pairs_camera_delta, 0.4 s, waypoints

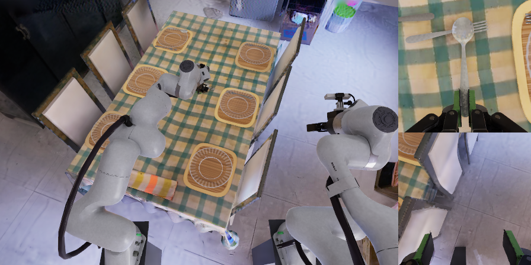R 479 -18 962, 1 4 100, 100 -5 -1, 88. L 3 -247 1454, 17 17 97, 91 35 -22, 11. Camera 1225, -1 -51 -86

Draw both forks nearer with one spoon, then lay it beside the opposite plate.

L: position x=-17 y=-10 z=+0 rotation rx=+0.4 ry=-1.6 rz=-2.5 grip=-11
